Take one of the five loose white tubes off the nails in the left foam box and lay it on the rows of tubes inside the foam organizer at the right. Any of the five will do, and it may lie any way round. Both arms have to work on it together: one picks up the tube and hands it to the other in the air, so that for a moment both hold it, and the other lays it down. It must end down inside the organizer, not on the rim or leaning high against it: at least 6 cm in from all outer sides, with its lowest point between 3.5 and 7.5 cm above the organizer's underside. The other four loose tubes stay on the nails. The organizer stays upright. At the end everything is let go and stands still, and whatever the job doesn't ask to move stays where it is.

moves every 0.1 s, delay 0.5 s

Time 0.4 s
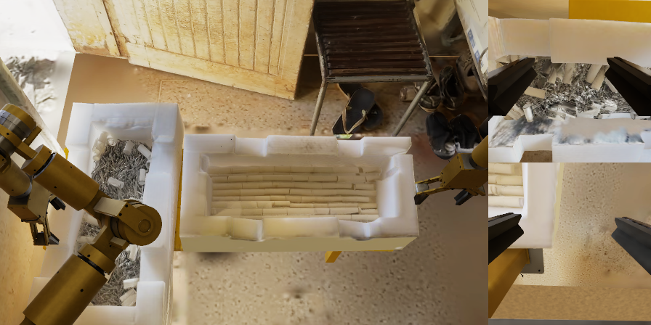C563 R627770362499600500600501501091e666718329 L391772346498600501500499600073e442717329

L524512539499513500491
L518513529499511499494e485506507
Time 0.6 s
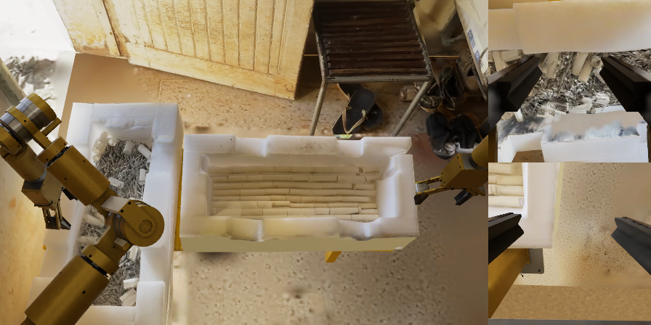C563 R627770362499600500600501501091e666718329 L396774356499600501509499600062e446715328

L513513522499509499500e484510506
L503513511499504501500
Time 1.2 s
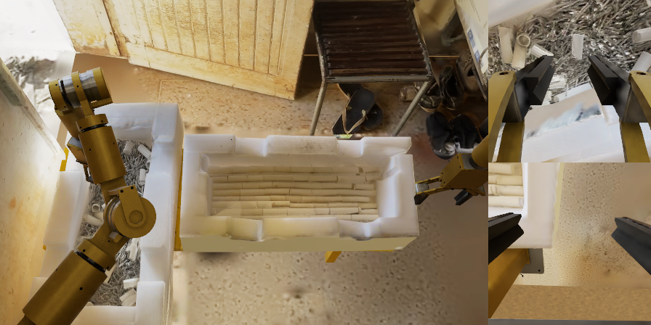C563 R627770362499600500600501501091e666718329 L414781384501600501538499592040e444713330

L499501498
L499501498
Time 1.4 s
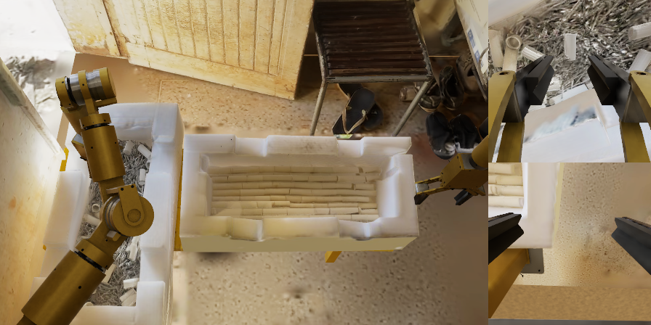C563 R627770362499600500600501501091e666718329 L415783386501600501541499591040e442714331

L499501498
hold
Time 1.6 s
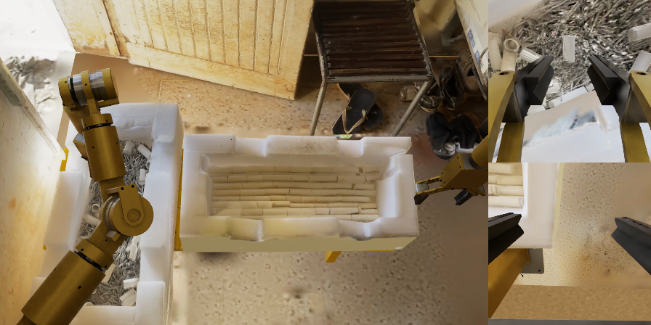C563 R627770362499600500600501501091e666718329 L415784386500600501541500591040e442714331

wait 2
L499505500
L497510501
L494521501
L493528501
L495528499e492522496
L498524499e493521496
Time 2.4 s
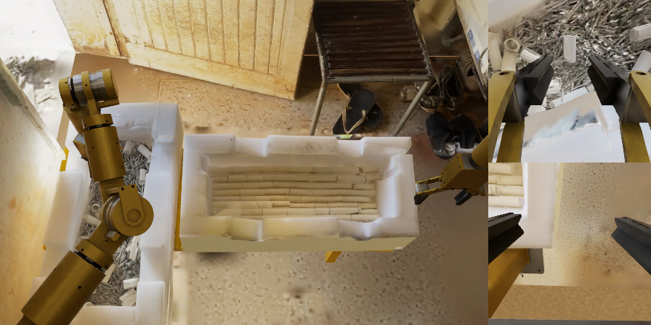C563 R627770362499600500600501501091e666718329 L414785386500600500541500591040e442715331

L496518498
L499511498
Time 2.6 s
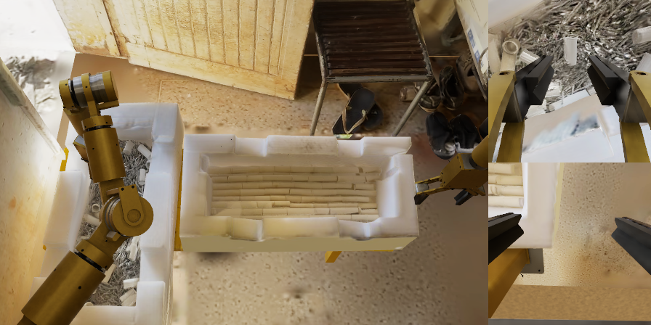C563 R627770362499600500600501501091e666718329 L413787386500600500541500591040e442716330

L500505499500499500460
L500502500500499500460
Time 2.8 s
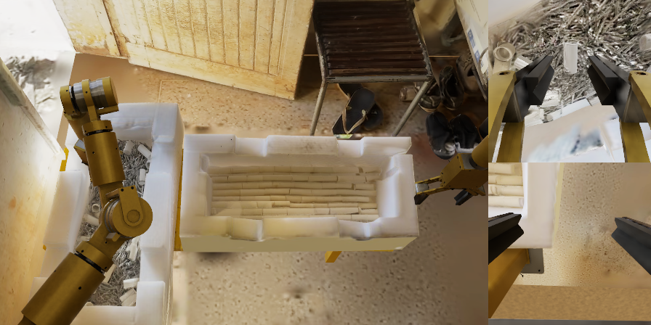C563 R627770362499600500600501501091e666718329 L413793387500600501541499591040e440720330

L500501500500500500473
L500501500500500500483
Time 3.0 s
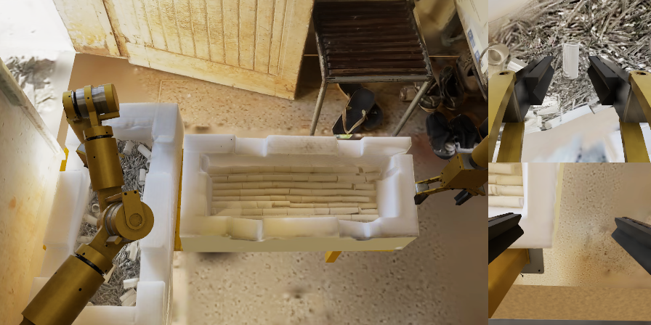C563 R627770362499600500600501501091e666718329 L412798387500600500541500591040e439723329

L500500500500500500483
L500500500500500500483
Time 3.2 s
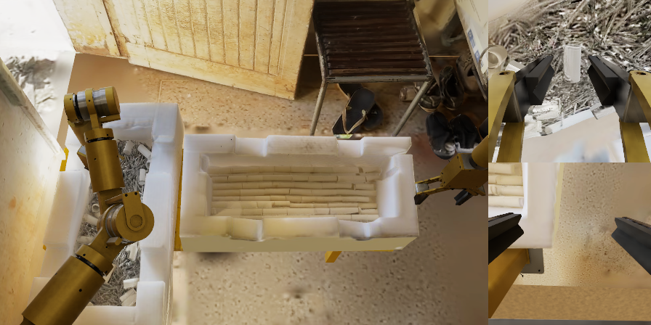C563 R627770362499600500600501501091e666718329 L412799386500600500541500591033e439724329

R493499501501498501500 L500493500
R485497503501497501500 L500485500
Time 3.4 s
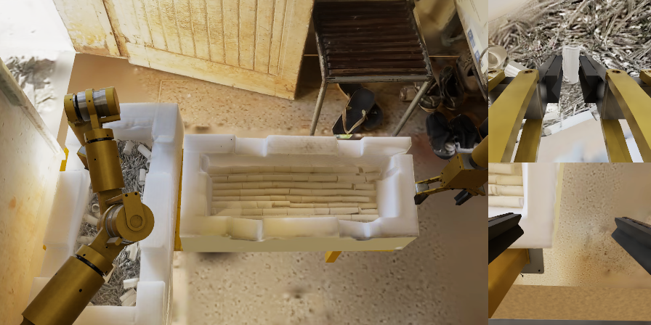C563 R627770362499600500600501501091e666718329 L412800387500600500540500592017e439725329

R469494506503493503495 L501468501501501499490
R455492508505489505495e487489509 L502456501
R444490510506484506493e485487510 L514446502503505497490
R440487512508481507500 L526442501504508495490
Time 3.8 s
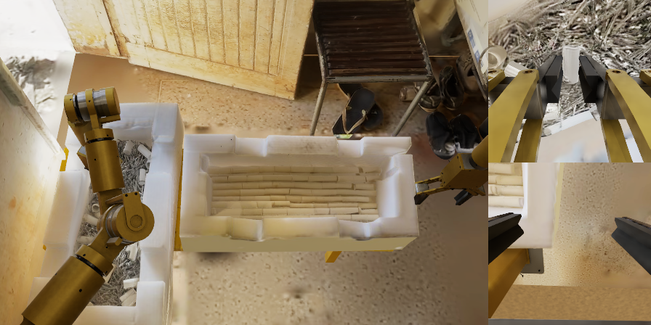C563 R626770362499600500600501501091e666718330 L412799387500600500540500592017e439724329

R434486512510478509495 L543452500506511492490
R434487511510476510500 L555464499507515490490
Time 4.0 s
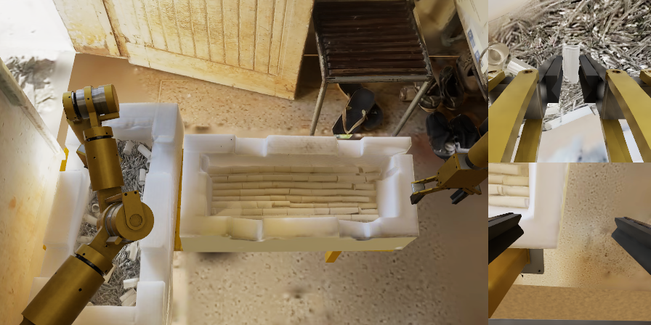C563 R622769363497600501600503504091e664718331 L412796386501600500541500591017e439722330

R434488510510475510495 L563478496508518488490
R435488510510475510500 L565487495509520487490
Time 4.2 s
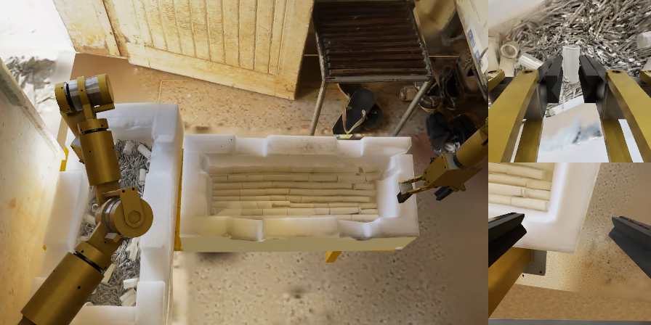C563 R612767364493600505599506514086e661716332 L413786386502600501542499591017e439717331

R434488510510475511494 L567495493509521487490
R435488510510475511500 L564501493509521487490
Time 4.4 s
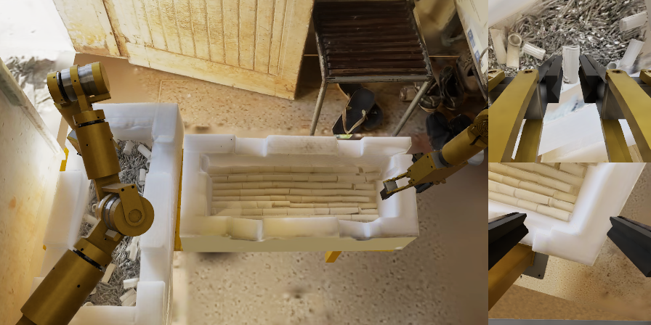C563 R599765367486599509595511529084e656715335 L419775386506600503548494588017e442712331

R435489509510475510495 L561506491508521488490
R435489508510476510500 L562505492508521488490
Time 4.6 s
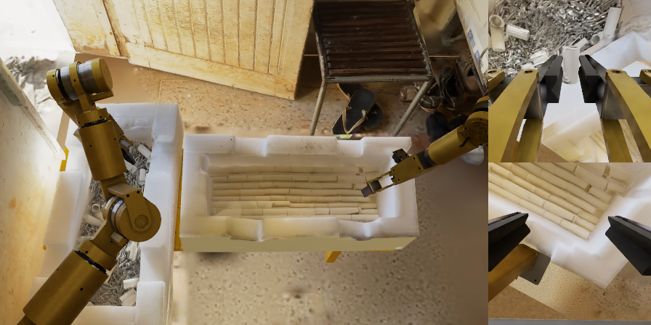C563 R585762370477596514587514547081e651716336 L431769385514599508557485581017e446709329

R434491508510476511495 L562505492509521488490
R434493508509475511500 L562504492509521487490
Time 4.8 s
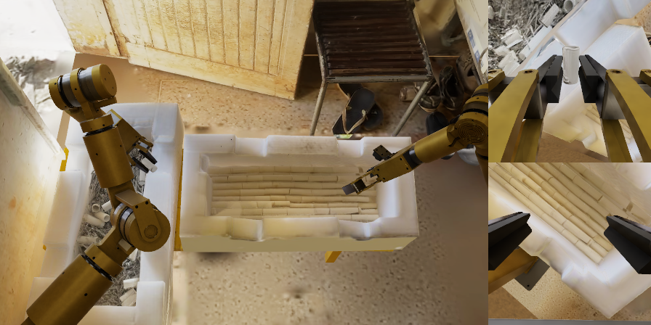C563 R571759372466593516574516565078e647717337 L446766385527596512567473569017e449711327

R440500505507478509495 L555505491507520488490
R446505503506481508500 L550504492506518489490
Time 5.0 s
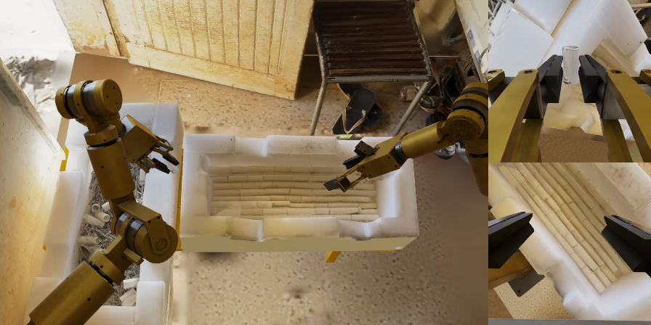C563 R557756375456588516559515579074e643718338 L460765384538591513574461555017e448719325

R457510501506485507500 L541502494505515490490
R466512500504488505500 L533502495504512492490
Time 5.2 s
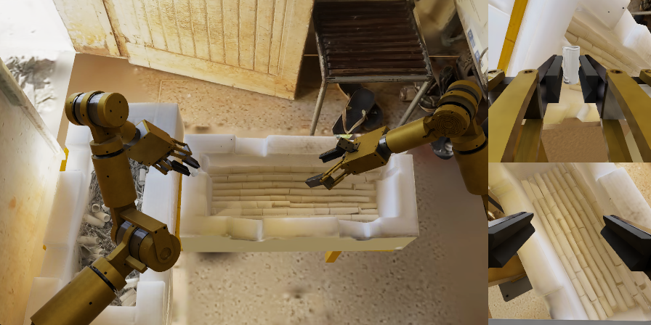C563 R544754377446583514542512590072e637720339 L474766383549586512577451540017e447725323

R479512499502492503500 L522502497503507495490e491508501
R486509498501496502500 L514501497502504498490e489508502
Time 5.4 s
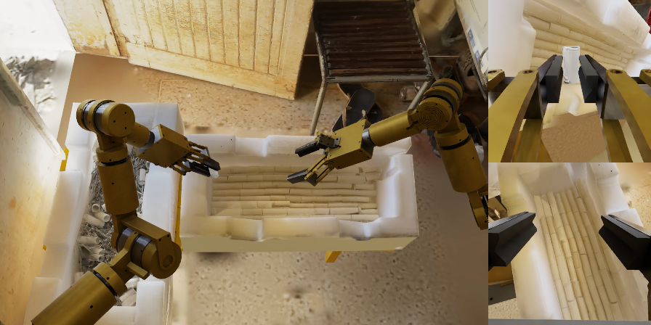C563 R531753379438578509524508597069e631721339 L487766382559580510577441525017e447729321

R494505499 L503504500
R498502499
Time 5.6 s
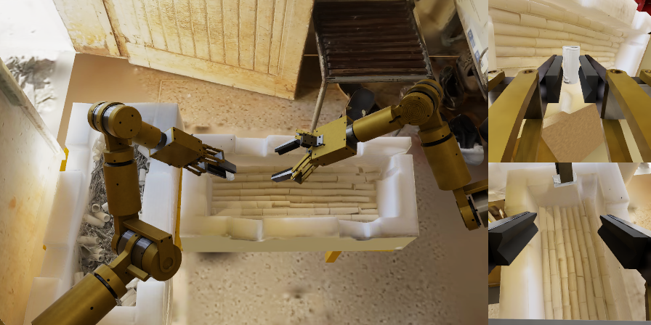C563 R520755380433574504510503599067e625722339 L497766380566575506574434511017e447731320

hold
hold
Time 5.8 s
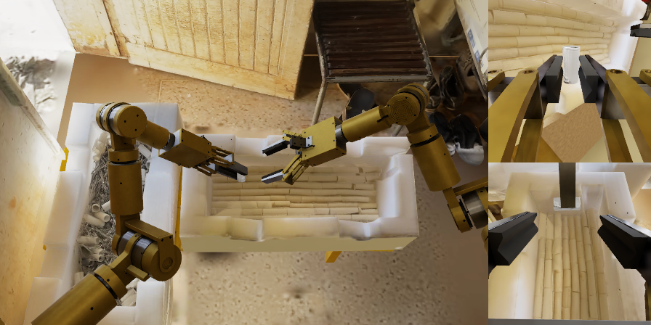C563 R515757380431572501502501600067e621723338 L504766379570571502571430503017e446732320

hold
R497505498
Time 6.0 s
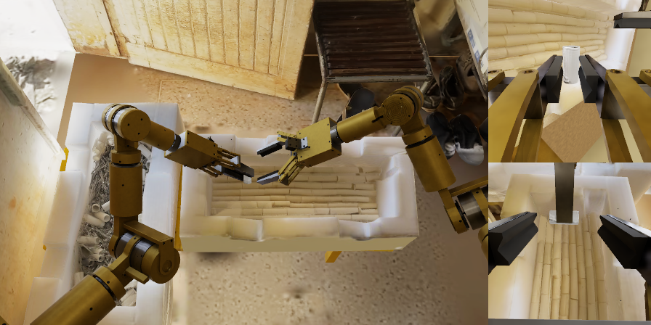C563 R512759380430571500500500600067e620724338 L507766379571570501570429500017e445733320

R494510497500499500500
R488516496500498500495
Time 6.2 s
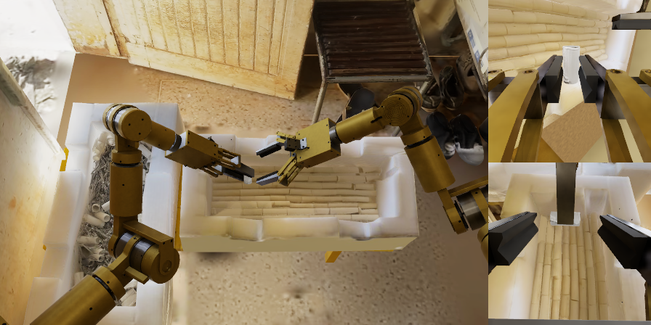C563 R512759379430571500499500600067e619724338 L507766379571570501570429500017e444733320

R484519497500499500495
R487515497500500500493
R491510498
R495505499500500500460
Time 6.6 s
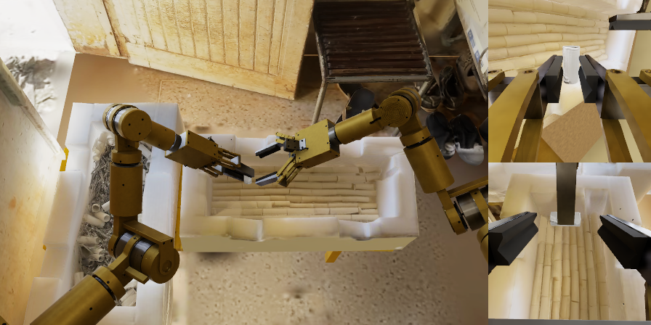C563 R511760379430571500499500600067e619725337 L507766379571570501570429500017e444733320

R498502499499500500460
R499501500499500500460
